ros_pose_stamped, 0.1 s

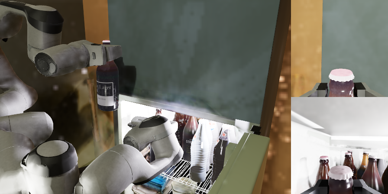R 578 -146 261, 77 63 -5, 64 -77 3, 28. L 352 -126 594, 82 57 8, 57 -82 0, 33. Camera 84 -994 684, 43 85 -31, 89 -45 0
right_pose: {position: {x: 0.5777, y: -0.1460, z: 0.2613}, orientation: {x: -0.678, y: -0.255, z: -0.653, w: 0.223}}
right_gripper: {position: 0.0279}
left_pose: {position: {x: 0.3522, y: -0.1264, z: 0.5941}, orientation: {x: -0.646, y: -0.203, z: -0.702, w: 0.220}}
left_gripper: {position: 0.0335}

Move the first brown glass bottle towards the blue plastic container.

right_pose: {position: {x: 0.5698, y: -0.1115, z: 0.2638}, orientation: {x: -0.669, y: -0.260, z: -0.633, w: 0.289}}
right_gripper: {position: 0.0000}
left_pose: {position: {x: 0.3522, y: -0.1265, z: 0.5943}, orientation: {x: -0.646, y: -0.203, z: -0.702, w: 0.220}}
left_gripper: {position: 0.0000}
